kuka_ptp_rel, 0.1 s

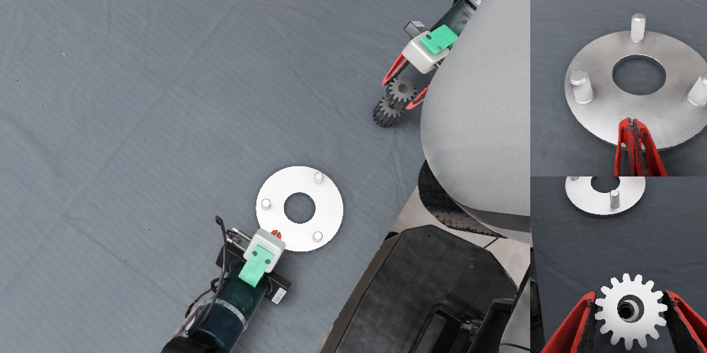R joints -6 95 -26 -53 -31 9, 189 -212 99, 22 66 -71, 95 -31 1, 42. L joints 9 128 -55 26 19 29, 236 68 17, 2 -87 -50, -100 -1 -2, 0. Camera 200 150 708, 14 -22 -96, -84 -54 0

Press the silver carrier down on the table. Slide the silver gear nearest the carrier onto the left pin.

R: PTP_REL {A1 -0.04, A2 0.04, A3 -0.07, A4 -0.01, A5 0.07, A6 -0.03}
R: GRIP(0.0)
L: PTP_REL {A1 0.07, A2 0.00, A3 -0.18, A4 -0.83, A5 -0.29, A6 0.52}
